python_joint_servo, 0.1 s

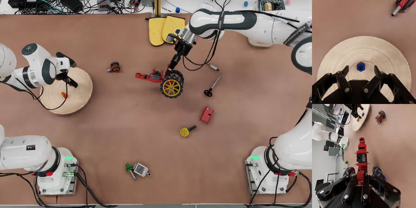R joints -5 48 47 -93 16 116 -41, 434 -41 158, -57 50 -66, 68 -17 -71, 17. L joints 5 11 -6 -151 -10 166 43, 438 524 32, 6 -8 -100, -55 -83 3, 88. Camera -84 15 1045, 36 1 -93, -1 -100 -1
right.servo_j([-0.093, 0.833, 0.815, -1.627, 0.277, 2.018, -0.721])
right.gripper.move(0.017)
left.servo_j([0.088, 0.201, -0.098, -2.637, -0.177, 2.899, 0.754])
left.gripper.move(0.088)

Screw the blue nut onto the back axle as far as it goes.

right.gripper.move(0.000)
left.servo_j([0.090, 0.198, -0.098, -2.637, -0.177, 2.899, 0.755])
